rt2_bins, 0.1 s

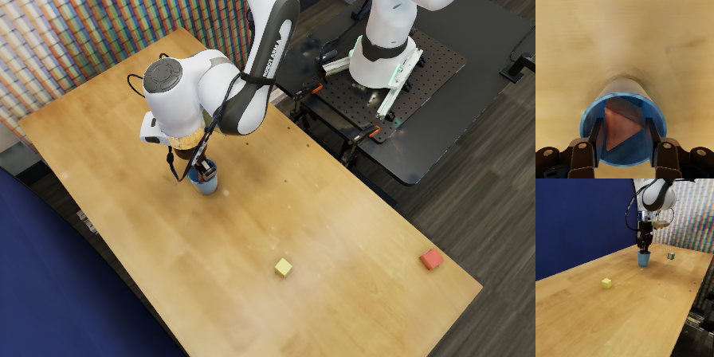R 596 -61 87, -3 0 -100, -3 -100 0, 40. Camera 763 373 892, -30 -34 -89, -74 67 0

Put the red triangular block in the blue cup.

0 128 128 128 128 128 128 110
